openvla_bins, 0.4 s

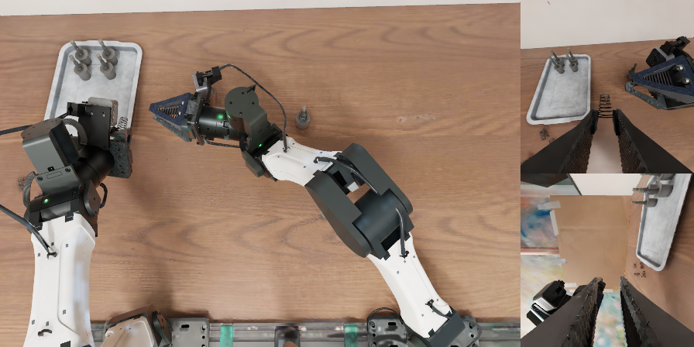R -193 -115 820, -98 -17 9, 4 31 95, 31. L -254 -72 786, 15 -53 83, 99 13 -9, 18. Camera 895, -3 -33 -94

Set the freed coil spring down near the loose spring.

196 128 125 208 139 119 82 51 164 139 116 116 95 32
